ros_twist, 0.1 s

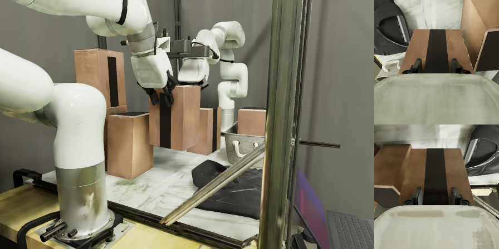R -31 94 266, 5 55 -83, -100 7 -2, 50. L -19 235 267, -2 -44 -90, 100 -7 1, 51. Camera -413 853 330, 44 -88 -19, -90 -44 0

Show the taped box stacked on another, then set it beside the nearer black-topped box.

right_twist: {linear: {x: 0.014, y: 0.034, z: -0.043}, angular: {x: -0.07, y: 0.07, z: 0.04}}
right_gripper: {position: 0.050}
left_twist: {linear: {x: -0.001, y: 0.032, z: -0.046}, angular: {x: 0.13, y: 0.00, z: 0.09}}
left_gripper: {position: 0.050}
